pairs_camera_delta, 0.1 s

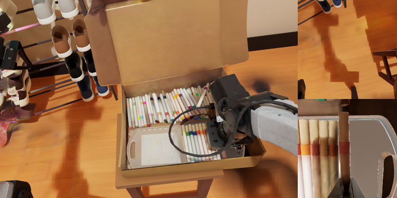R 205 115 596, 8 38 92, 99 -10 -5, 9. L -349 -88 525, 17 19 97, 98 6 -18, 98. Camera 589, -11 -63 -77

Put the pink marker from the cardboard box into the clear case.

R: position x=+4 y=+11 z=+3 rotation rx=-1.5 ry=+0.5 rz=-0.3 grip=-5 | L: position x=+0 y=+0 z=+0 grip=+1
